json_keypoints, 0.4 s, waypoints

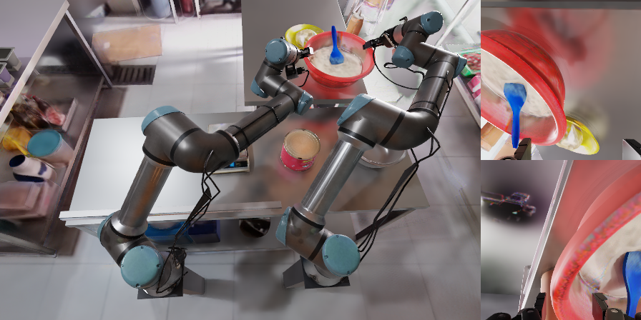R 898 -642 232, 61 22 -76, -27 96 7, 48. L 783 -276 287, 64 -41 -65, 16 90 -42, 88. Camera -113 -4 1056, 48 -1 -88, -5 -100 -2
{"right": {"points": [825.4, -668.7, 324.0, 907.2, -674.5, 230.0, 888.8, -609.0, 234.7]}, "left": {"points": [705.5, -226.1, 364.5, 791.0, -227.4, 264.6, 774.1, -323.8, 309.2]}}

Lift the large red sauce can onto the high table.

{"right": {"points": [751.1, -649.3, 414.4, 838.2, -674.1, 319.0, 809.3, -570.8, 326.4]}, "left": {"points": [705.4, -226.4, 364.6, 790.8, -227.7, 264.7, 774.1, -323.8, 309.2]}}
